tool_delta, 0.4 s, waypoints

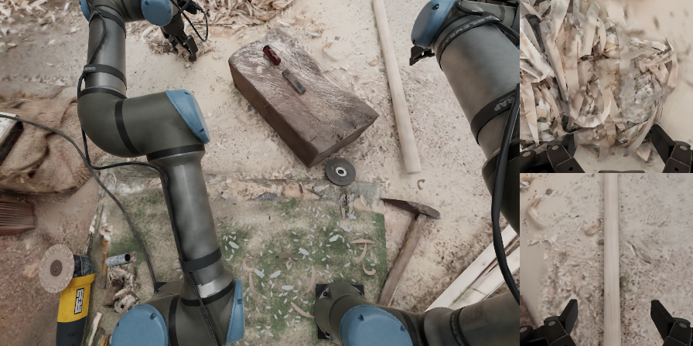R 482 565 497, 0 97 25, 100 0 -1, 88. L -291 743 694, 4 100 -6, 80 -7 -59, 88. Camera 752, 0 96 28, 100 0 0

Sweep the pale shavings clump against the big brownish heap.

R500500500 L463517439500500501501
